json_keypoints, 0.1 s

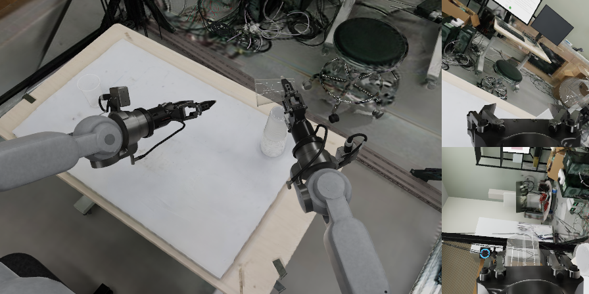R 687 243 289, 68 73 -2, 8 -11 -99, 51. L 571 406 238, 90 -24 -36, 0 -82 57, 87. Camera 92 27 1004, 44 29 -85, 56 -83 0
{"right": {"points": [605.2, 155.5, 291.7, 684.0, 247.2, 324.3, 689.7, 239.6, 253.6]}, "left": {"points": [462.3, 435.0, 281.0, 570.7, 361.5, 268.9, 570.4, 449.7, 207.5]}}

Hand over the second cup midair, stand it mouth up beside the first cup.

{"right": {"points": [606.0, 153.6, 285.6, 692.6, 236.5, 320.9, 683.9, 245.5, 252.2]}, "left": {"points": [469.8, 411.0, 297.0, 576.0, 333.5, 293.1, 582.0, 419.5, 228.9]}}
